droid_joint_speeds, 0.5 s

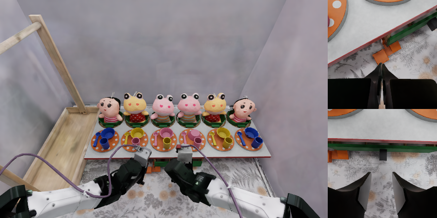R joints 52 74 40 -18 36 37, 249 -120 89, 77 3 -64, 4 -100 0, 37. L joints -53 80 35 11 -20 -15, 260 40 83, 74 -42 -53, -48 -88 2, 0. Camera -68 -24 810, 70 -3 -71, -1 -100 3

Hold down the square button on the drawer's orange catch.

[0.00, 0.00, 0.00, 0.00, 0.00, 0.01, 0.59, 0.00, 0.00, 0.02, -0.03, 0.00, 0.00, 1.00]
